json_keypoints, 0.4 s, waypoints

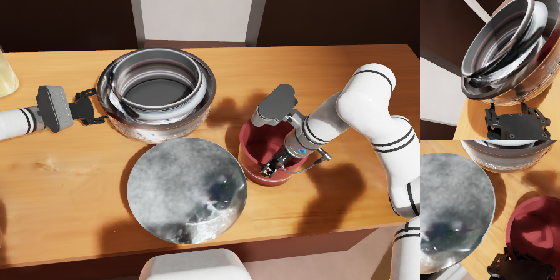R 376 -172 107, 20 19 -96, 74 -67 2, 15. L 615 256 75, 70 -53 -47, -65 -22 -73, 62. Camera 17 18 686, 61 -8 -79, -5 -100 6
{"right": {"points": [351.9, -195.1, 222.7, 363.0, -160.1, 107.1, 388.8, -183.7, 107.8]}, "left": {"points": [530.7, 319.4, 132.4, 588.3, 246.8, 45.8, 641.8, 264.6, 105.2]}}

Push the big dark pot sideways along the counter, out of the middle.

{"right": {"points": [294.6, -211.1, 223.9, 299.8, -184.7, 105.8, 324.1, -206.6, 106.6]}, "left": {"points": [550.4, 257.4, 135.2, 604.8, 182.2, 48.8, 658.5, 196.4, 109.1]}}
